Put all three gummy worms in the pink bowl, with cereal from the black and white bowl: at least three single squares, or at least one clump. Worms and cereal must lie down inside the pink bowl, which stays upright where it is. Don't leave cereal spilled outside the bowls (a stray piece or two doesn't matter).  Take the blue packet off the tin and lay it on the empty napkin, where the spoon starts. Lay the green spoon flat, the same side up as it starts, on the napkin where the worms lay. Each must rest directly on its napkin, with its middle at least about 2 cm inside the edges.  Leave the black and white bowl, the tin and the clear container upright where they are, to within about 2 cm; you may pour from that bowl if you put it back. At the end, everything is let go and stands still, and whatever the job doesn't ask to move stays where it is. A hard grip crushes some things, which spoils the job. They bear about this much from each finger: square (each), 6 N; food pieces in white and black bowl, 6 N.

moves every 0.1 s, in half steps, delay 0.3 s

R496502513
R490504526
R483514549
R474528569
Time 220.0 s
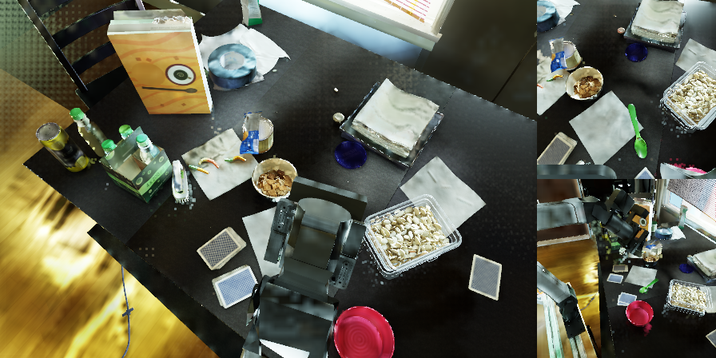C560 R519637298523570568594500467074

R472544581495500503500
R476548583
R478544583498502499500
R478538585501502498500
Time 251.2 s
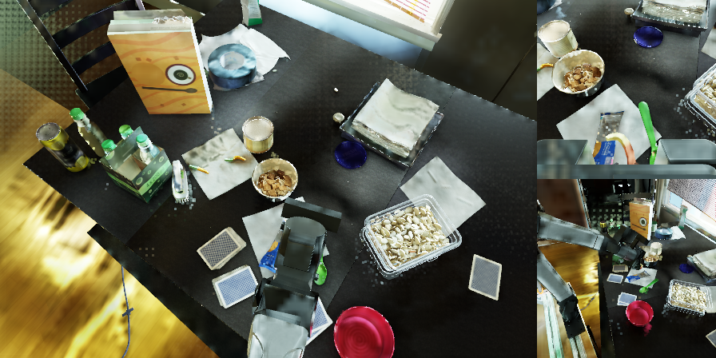C560 R517667306523568570594503467016

R557516407493544502500
R554518408494540500500
R551520409494538500500
R549522411494534500500
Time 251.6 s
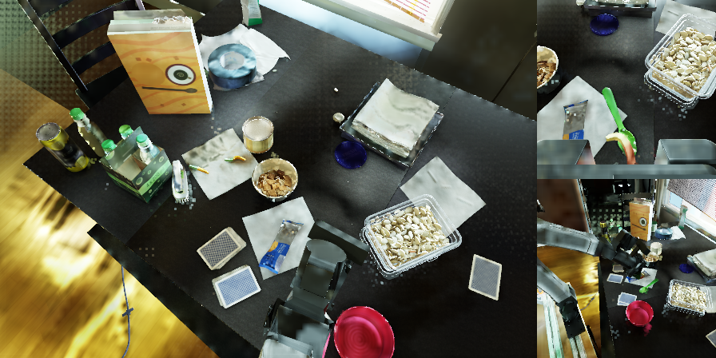C560 R527669294536571560585502447016

R550524413496530501500
R548528414496524499500
R543532421499514497500
R537538434
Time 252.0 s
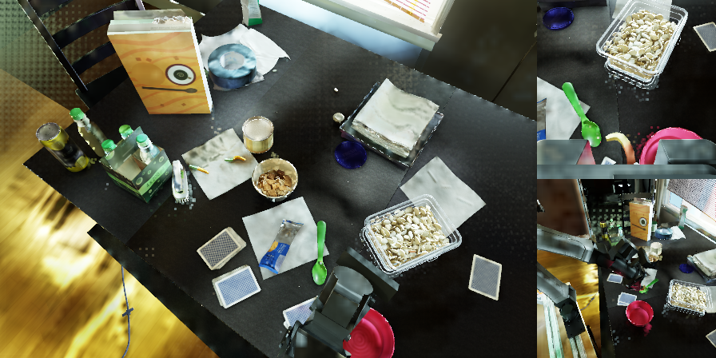C560 R536673281546574550573500432016

R533534454504496493500
R526518479507492492500
R520518498509490490500
R515522507509490490500
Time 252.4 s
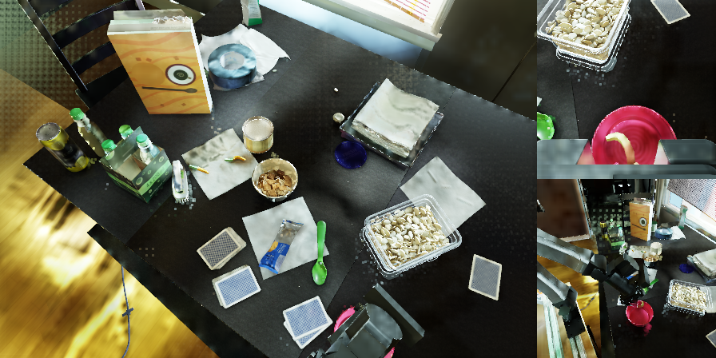C560 R543680266550577539564498423016

R510530503508492494500
R505528504506494495500
R508520509506496494500
R509516511507496492500
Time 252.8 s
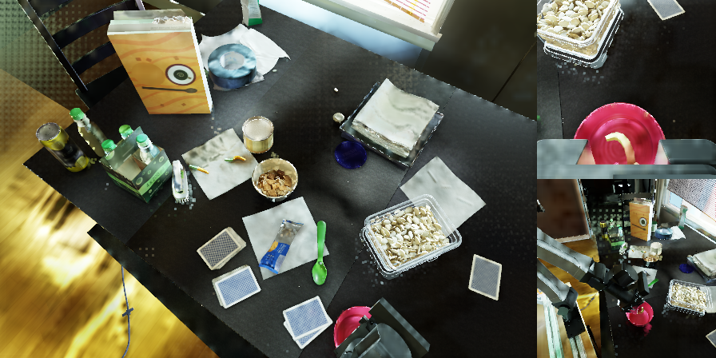C560 R545684263550576541565498424016

R506516508506496494500
R504510508506496494500
R504508508506496494500
R504510508506496495500
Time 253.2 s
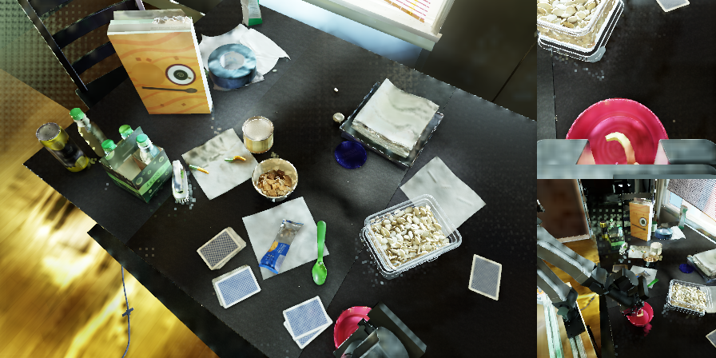C560 R546689263549576541566498425016

R503514505506498495500
R499512504505498497500
R499506502506498495500
R501500504506498495500
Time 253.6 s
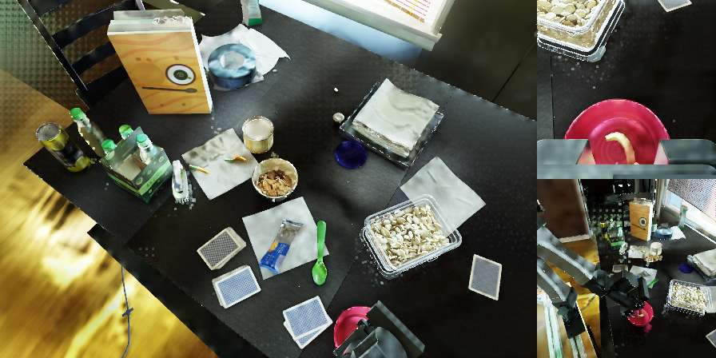C560 R546690264550576542566498425016

R501498504506498495500
R499500502505498497514
R499500502505498497512
R499500502503498497506
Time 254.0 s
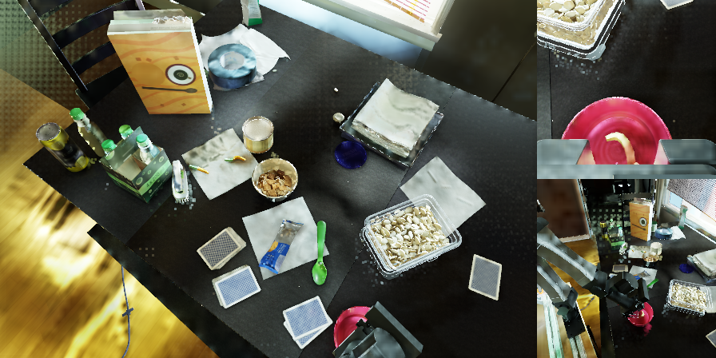C560 R546691264550575542566498425016

R501496503
R503494503
R503494503
R502496501
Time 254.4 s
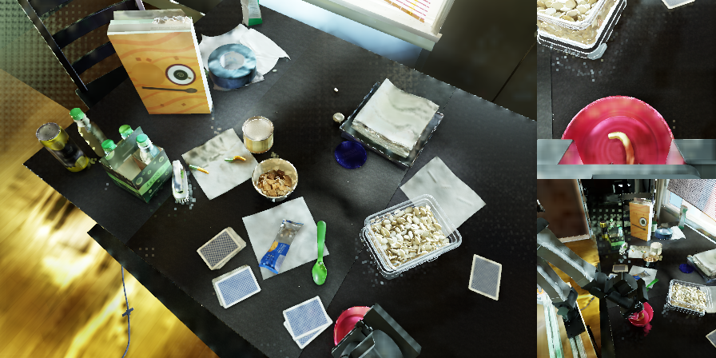C560 R546692264550575544567499425027

hold
hold
R500484500
R500474500
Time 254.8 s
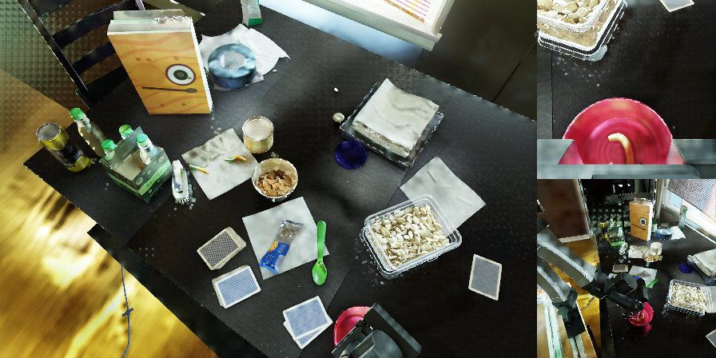C560 R546692264551574544567498426027

R499462497
R497458497
R499450497496500505500
R500446500496500505500
R493454502496500505500
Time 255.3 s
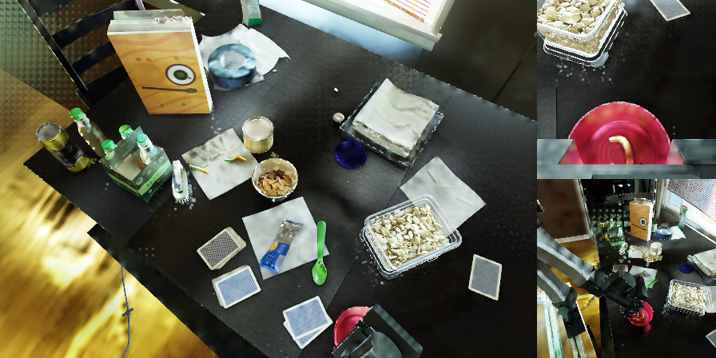C560 R546688264552572545567498426027

R486466504496500507500
R468478521495500509500
R456480539495502509500
R447478555498500506500
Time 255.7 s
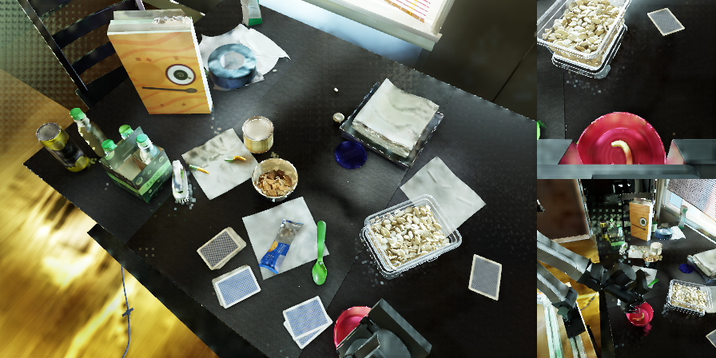C560 R547681265553571546567498426027

R451476556499502504500
R453478557499498502500
R454480559499494502500
R456486562499486502500
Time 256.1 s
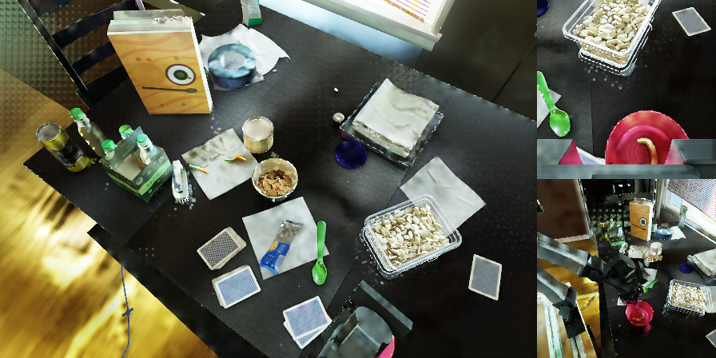C560 R539679272547573550573500432027

R456492562499482502500
R455494563502476501500
R452490573504472499500
R453484584508466500500
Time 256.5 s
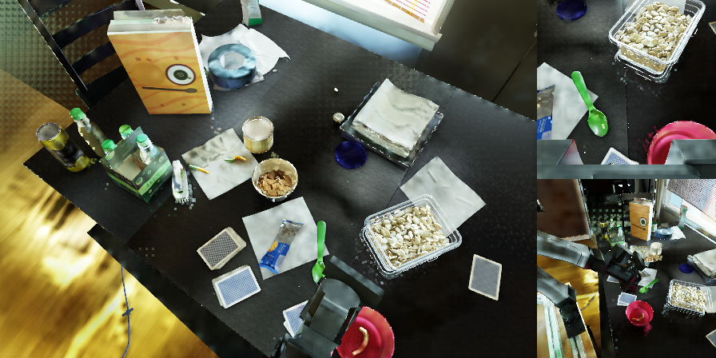C560 R529677282540572556581501441027

R450480591511460499500
R447480595513454500500
R443482593513450500500
R442484593513446500500
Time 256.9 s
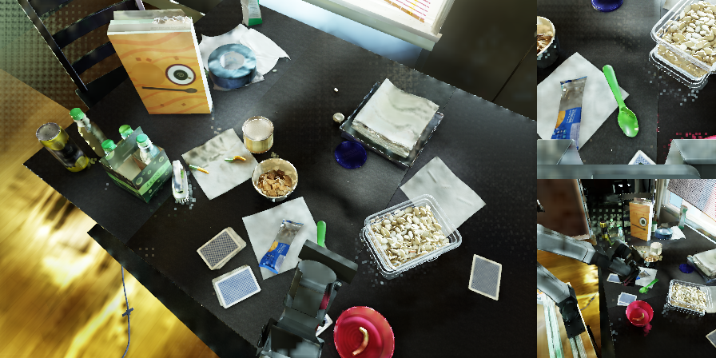C560 R521678291530573561589502455027

R440484592513444498500
R440484592515444498500
R438486592515442500500
R438488590513442500500
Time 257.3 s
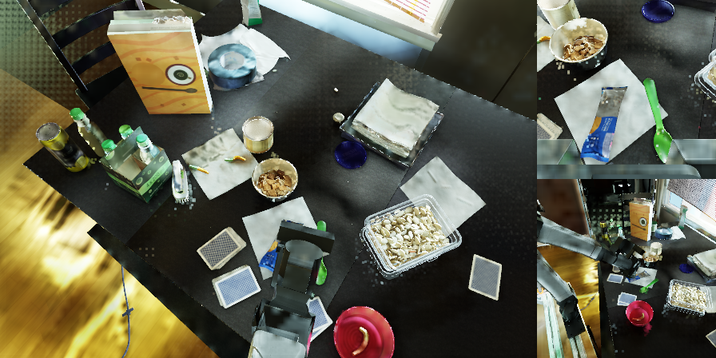C560 R512678302513571570597504478027

R436488589513442500500
R435488587513442500500
R434492584513442500500
R433496582513442500500
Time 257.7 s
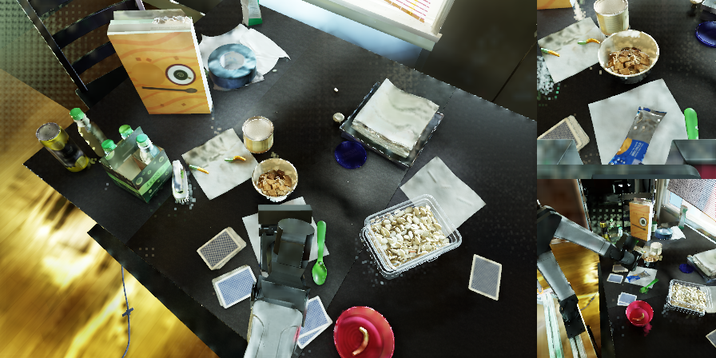C560 R504678313492567574600505505027

R431500581513442500500
R429502578511442499500
R430504577508442500500
R429508572506442500500
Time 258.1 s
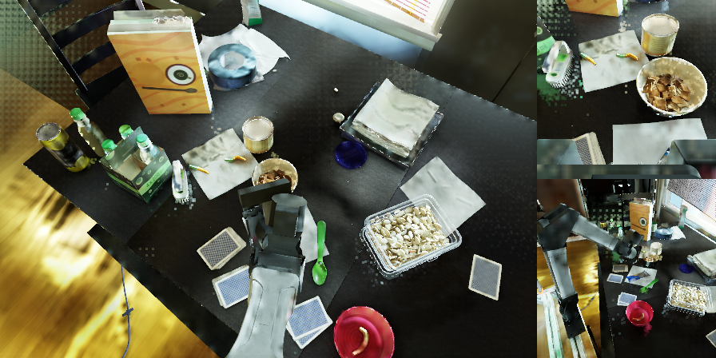C560 R495677325472563572594505533027

R428516563502444501500
R428524557497448501500
R427528553496450501500
R428532551496452501500
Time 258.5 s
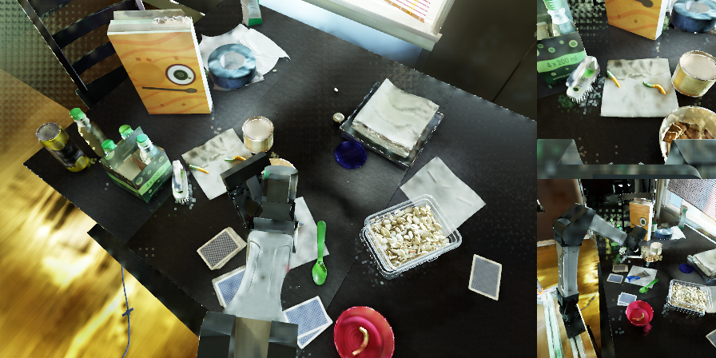C560 R486676339453557567582499558027

R430534549494456500500
R431538547492460500500
R433542546491462501500
R437544541489472501500
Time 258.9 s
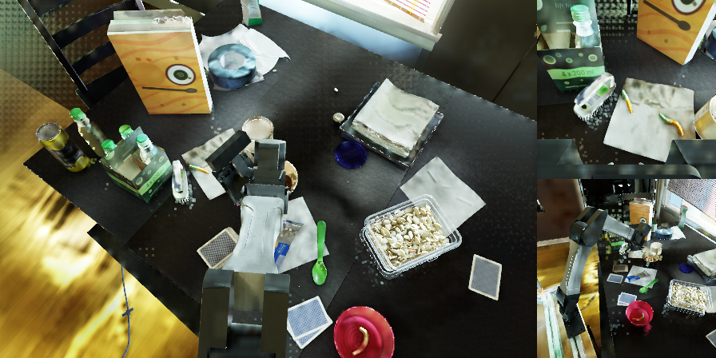C560 R477676352438555557565496575027

R444548533487480500500
R455548517485488500500
R462546513485492502500
R469546511485496502500
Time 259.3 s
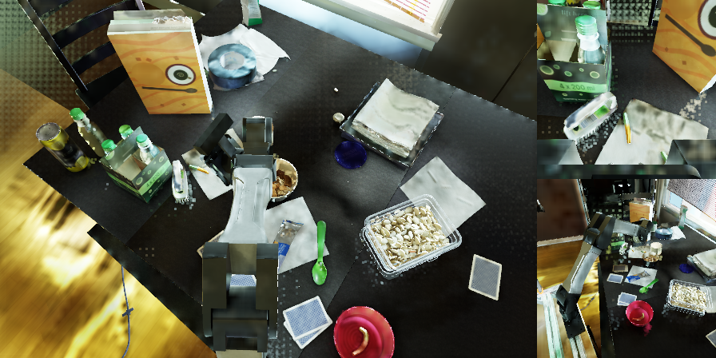C560 R468678364430553548552492585027

R475544513485498500500
R476544509485500500500
R477542505485500500500
R482540498485500500500
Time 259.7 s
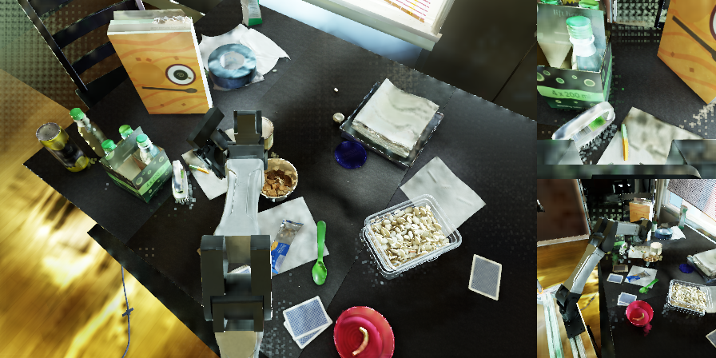C560 R463680369428553545548492587027

R484542499484502499500
R486546498484502499500
R487548502485502500500
R486550498484502499500
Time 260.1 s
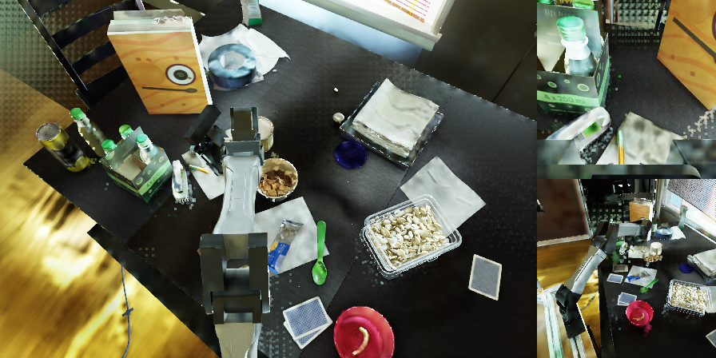C560 R461681371427553544547492588027

R487546494484502499500
R488540490484502499500
R489536488485504500500
R490534491485504500500
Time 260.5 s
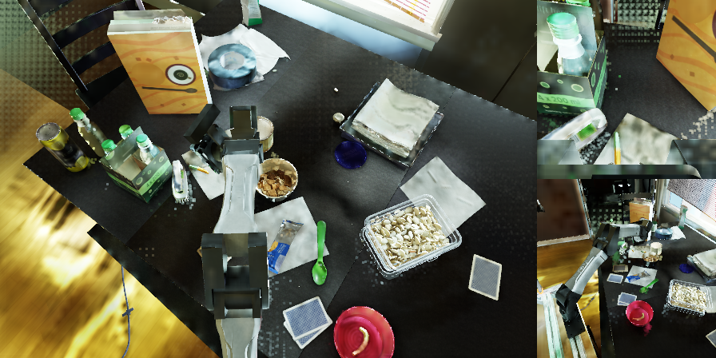C560 R461683373427553544547492588027

R490536491485504500500
R492534491487502500500
R497528491490502499500
R501512496494502498500
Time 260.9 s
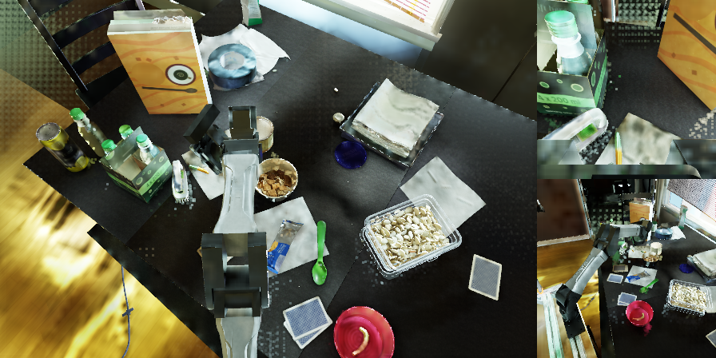C560 R460684373427553543547494588027

R506498502
R506492506
R505496506
R503498503
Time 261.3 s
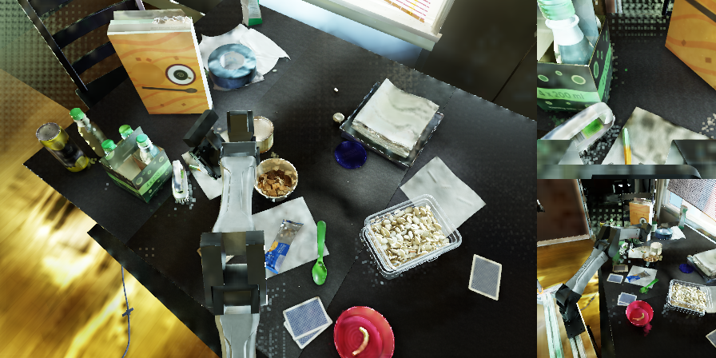C560 R459688371427556540547499588027

R504498501
hold
hold
R494506506
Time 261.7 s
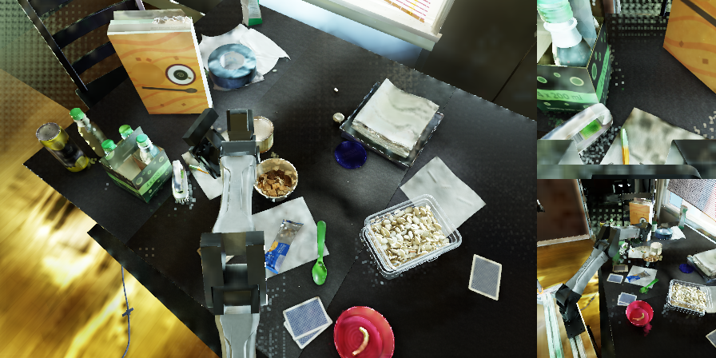C560 R459688372427556540548498588027

R484514510
R479524514
R476534511
R474534509
R481528507
R488518511
R492512512
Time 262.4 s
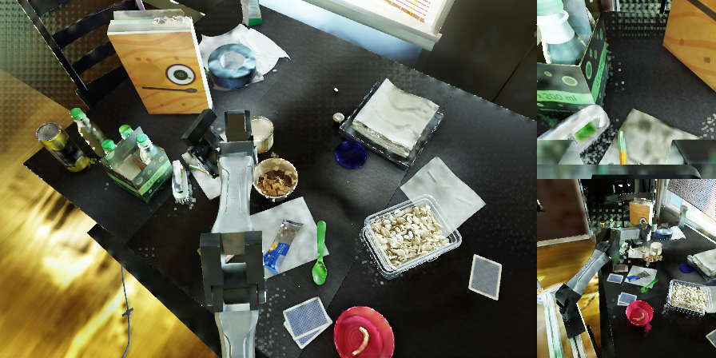C560 R457691373428556540548499588027

R491512514506500502500
R493516510
R492524506
R494518506
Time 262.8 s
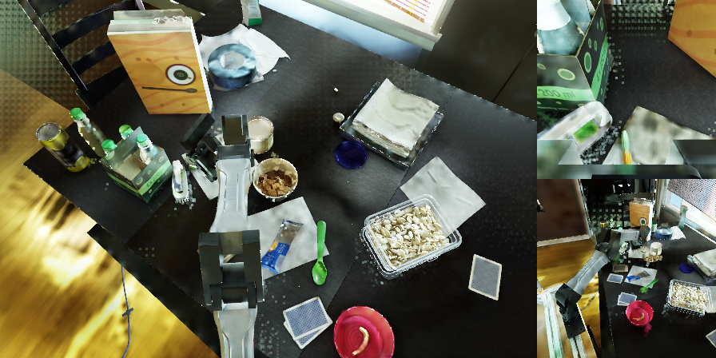C560 R456694373428557539548500588027

R494514506
R493514502
R493516502
R494516500
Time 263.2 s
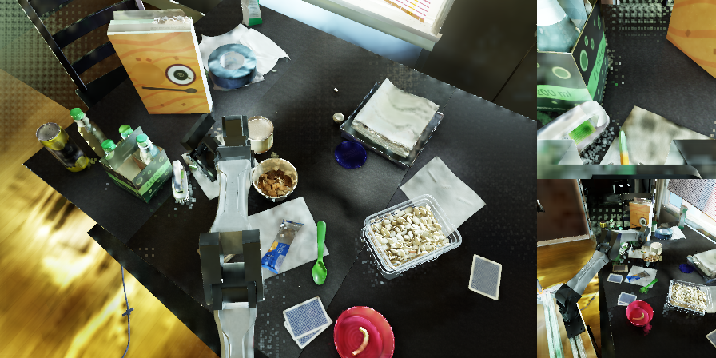C560 R456695374428556540548499588027

R494516500
R494516498
R495516496
R495512494
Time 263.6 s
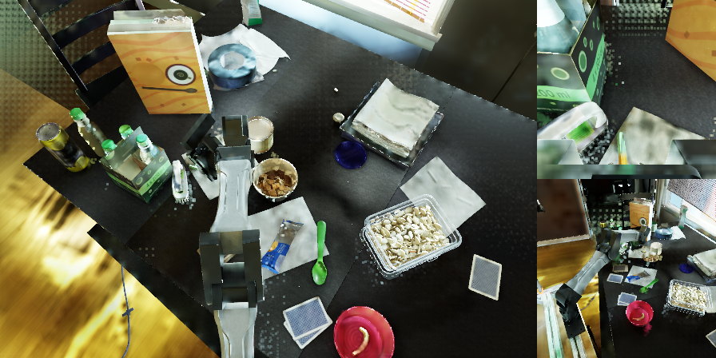C560 R456695374428556541548498588027

R495506496
R499500497
hold
hold
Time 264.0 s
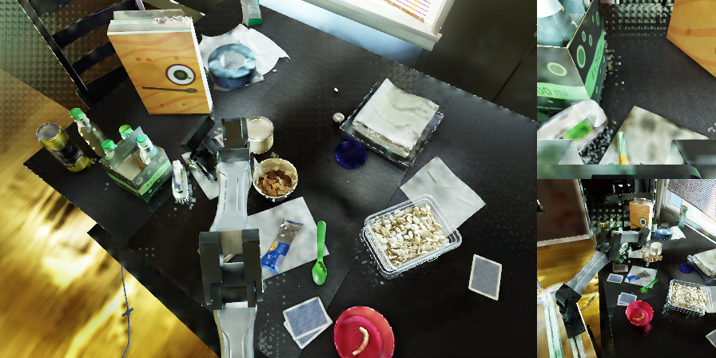C560 R455697374428556541548498588027

hold
R500498500500500500495
R500496500500500500495
R500496500500500500495
R500498500500500500495
R500498500500500500495
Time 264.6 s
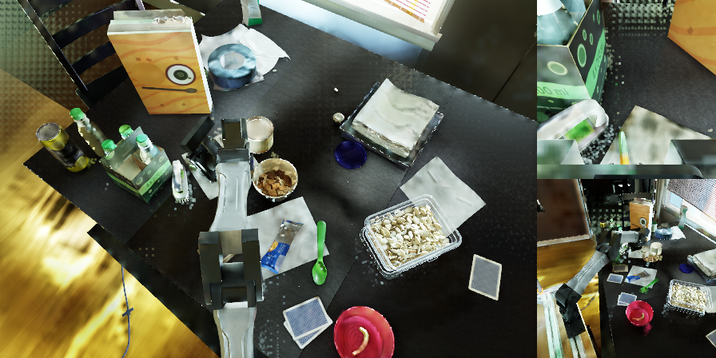C560 R455697374428556540548499588022

R500498500500500500495
R500498500500500500495
R500498500500500500495
R500498500500500500495
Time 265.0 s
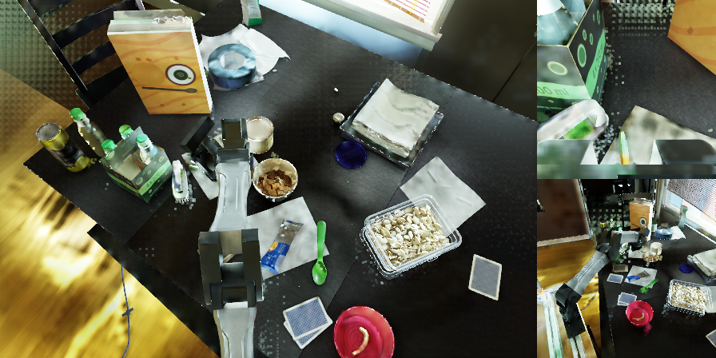C560 R455697374428556540548499588014

R500498500500500500495
R500498500500500500495
R500498500500500500495
R500498500500500500495
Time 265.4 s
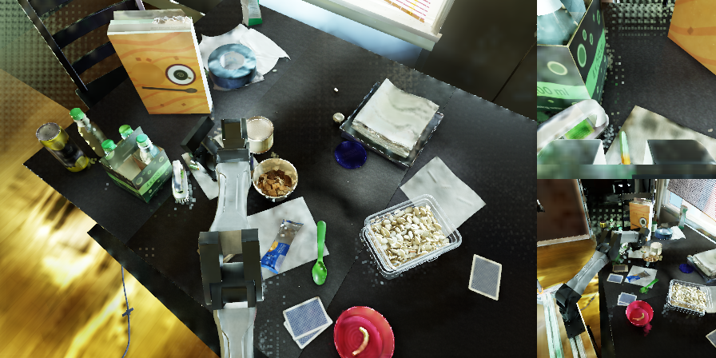C560 R455697374428556540548499588006

R499486502502500501508
R499474504504500499500
R500460506508500500500
R500446508510500501500
R498430512513500500500
R500414515516500501500
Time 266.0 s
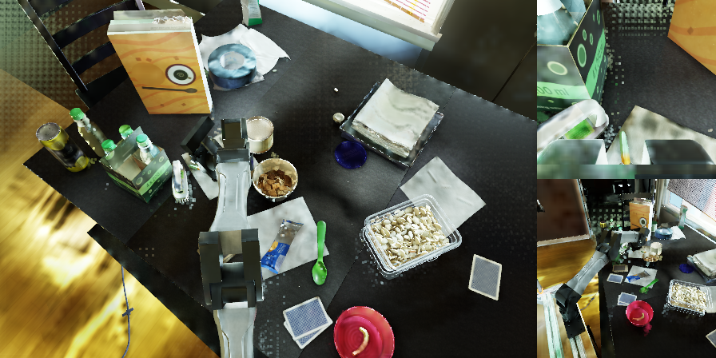C560 R455697374428556540548499588005

R503396511516500501500
R504380508516500501500
R516368495516500501500
R529370475513500500500
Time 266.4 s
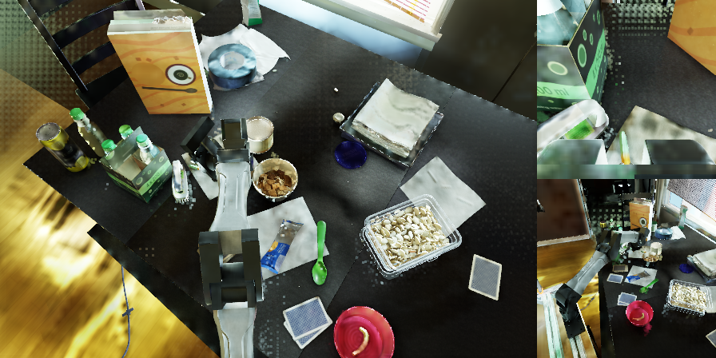C560 R455697374428556541548498588006

R543384457508506500500
R553396452508512500500
R566408451510520501500
R571414461513526500500
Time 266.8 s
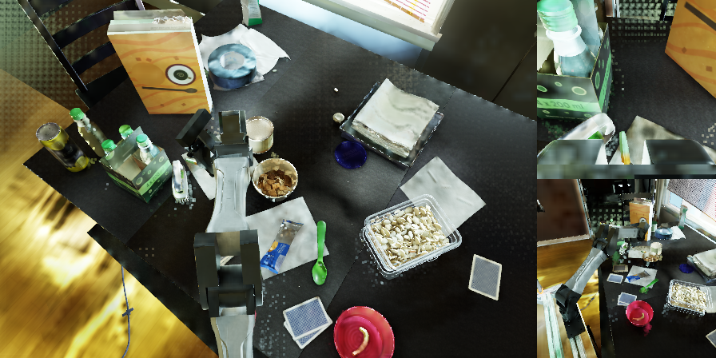C560 R456686371428555542548497588006

R569416467515532500500
R570418472515536498500
R570420470515542498500
R573424468513544498500
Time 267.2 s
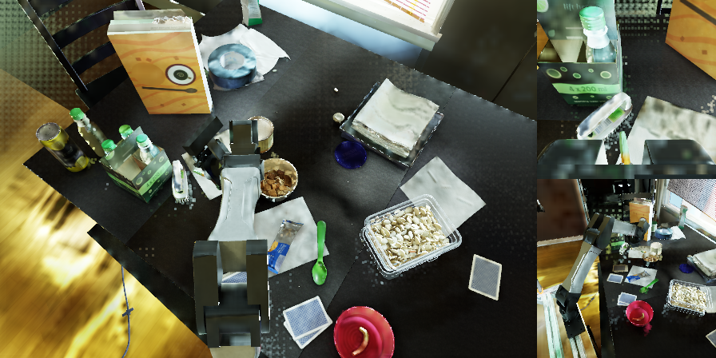C560 R464681358431557544555502584006

R575430467513548498500
R577434468511550497500
R578440466509552497500
R578442464509554497500
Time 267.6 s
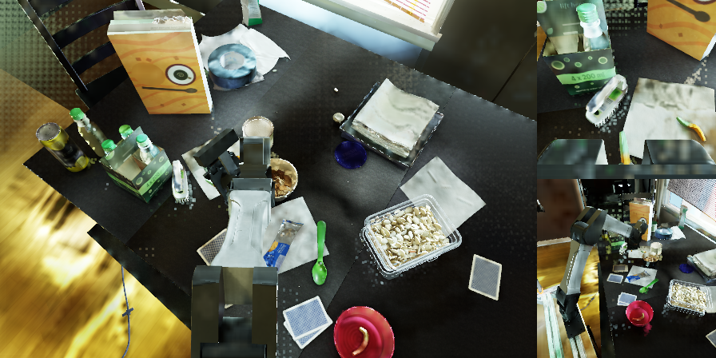C560 R472677348440559554569504572006

R580448460508556496500
R578450457508558496500
R581454456506560495500
R581458454505560497500
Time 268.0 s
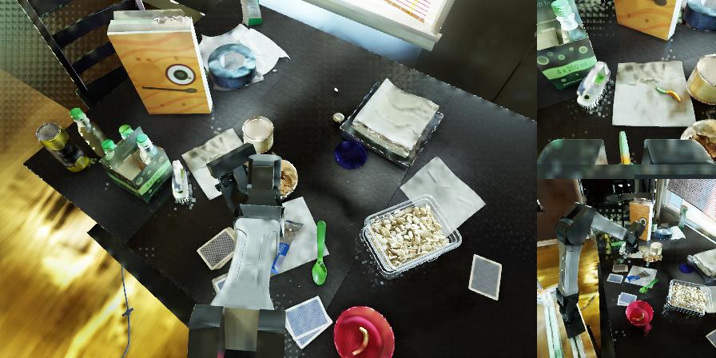C560 R481675339455561565584505554006

R582462452505560497500
R581464450503562497500
R580468445503562497500
R581470444501562496500
